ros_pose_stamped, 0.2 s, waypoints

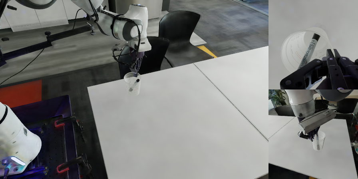R 564 220 147, -7 -11 -99, 67 73 -13, 5. Camera 297 -445 761, 26 65 -71, 93 -36 1
pose: {position: {x: 0.5643, y: 0.2197, z: 0.1467}, orientation: {x: -0.364, y: -0.929, z: 0.063, w: 0.014}}
gripper: {position: 0.0051}

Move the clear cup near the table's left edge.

pose: {position: {x: 0.5895, y: 0.2537, z: 0.1279}, orientation: {x: -0.321, y: -0.944, z: 0.070, w: 0.027}}
gripper: {position: 0.0002}
